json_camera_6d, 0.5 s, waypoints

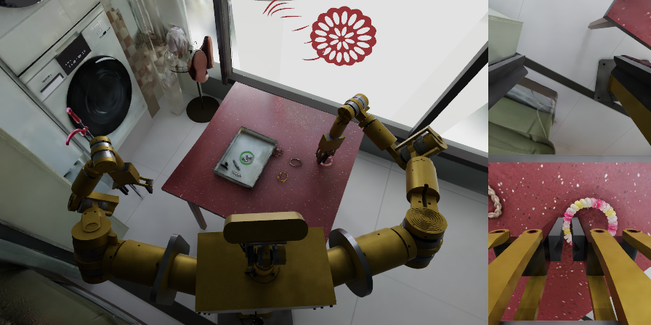R 375 -10 1366, 0 46 89, 97 -22 11, 9. L -455 132 1224, 2 51 86, 100 -6 1, 91. Camera 1217, -1 -49 -87
{"right": {"position": [0.375, -0.010, 1.366], "rotation": [-0.244, -0.861, 0.445, 0.970, -0.216, 0.113], "gripper": 0.009}, "left": {"position": [-0.455, 0.132, 1.224], "rotation": [-0.057, -0.859, 0.508, 0.998, -0.058, 0.014], "gripper": 0.091}}

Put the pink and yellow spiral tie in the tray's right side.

{"right": {"position": [0.366, -0.027, 1.342], "rotation": [-0.320, -0.841, 0.436, 0.948, -0.283, 0.149], "gripper": 0.002}, "left": {"position": [-0.455, 0.132, 1.224], "rotation": [-0.057, -0.859, 0.508, 0.998, -0.058, 0.014], "gripper": 0.091}}
